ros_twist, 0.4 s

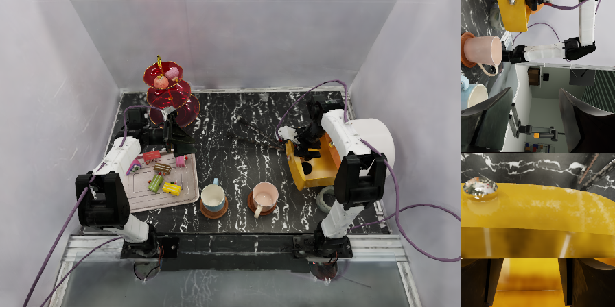R 326 -260 123, 0 31 -95, 99 11 4, 61. L 284 141 248, 8 -99 -7, 3 -7 100, 54. Camera -168 -4 953, 51 2 -86, 0 -100 -2

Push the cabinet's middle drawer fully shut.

right_twist: {linear: {x: -0.003, y: 0.000, z: 0.101}, angular: {x: 0.05, y: -0.18, z: 0.02}}
right_gripper: {position: 0.061}
left_twist: {linear: {x: 0.000, y: 0.000, z: 0.000}, angular: {x: 0.00, y: -0.01, z: 0.00}}
left_gripper: {position: 0.054}
